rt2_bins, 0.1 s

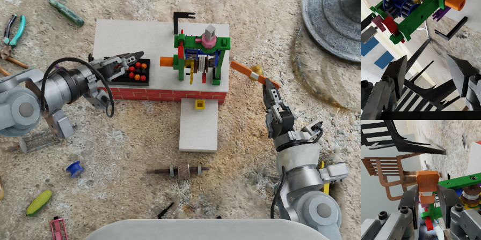R 407 -180 359, 96 21 -18, -20 5 -98, 23. L 480 115 362, 58 -68 -46, 24 68 -70, 49. Camera 104 12 1201, 26 0 -97, -1 -100 0

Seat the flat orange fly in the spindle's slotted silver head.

0 136 130 135 125 116 123 255 128 134 125 124 136 140 130
